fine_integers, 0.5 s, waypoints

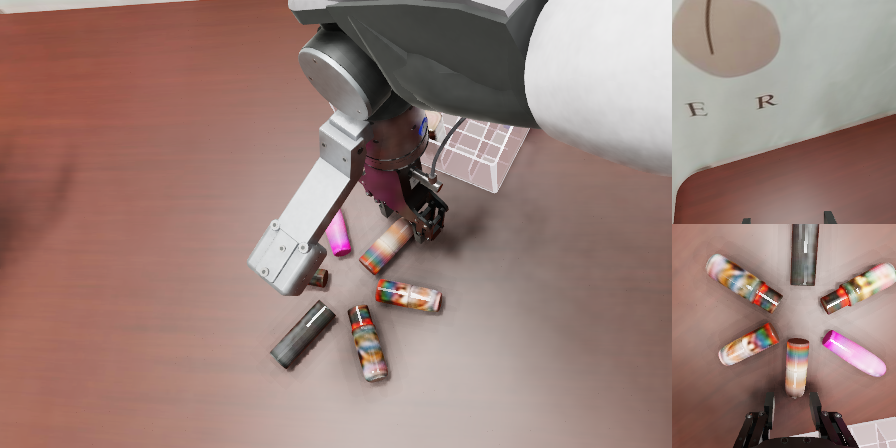R 393 -99 41, -6 3 -100, 62 78 -1, 34. L 471 325 166, 80 -20 -57, -27 -96 -4, 70. Camera 146 -203 707, 33 23 -92, 8 -97 -22
39273,-9853,4094,-10146,-29012,-153,3353,47051,32488,16568,26745,-3977,14116,7040

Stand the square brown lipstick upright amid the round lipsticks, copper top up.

46550,-11670,11099,-7024,-30582,-42,3362,47051,32489,16568,26745,-3978,14116,7040
